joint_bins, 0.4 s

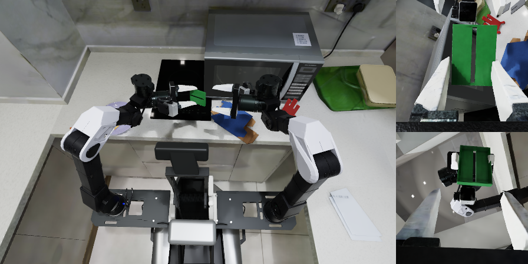R joints 17 99 -54 -30 60 105, 314 -70 305, 20 97 -12, -46 -2 -89, 77. L joints -27 110 -59 -44 -49 65, 342 14 286, 23 -97 -12, -47 0 -88, 50. Camera -147 -36 888, 49 3 -87, 4 -100 -2

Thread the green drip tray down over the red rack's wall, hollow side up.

139 138 124 118 118 135 195 128 128 128 128 128 128 99
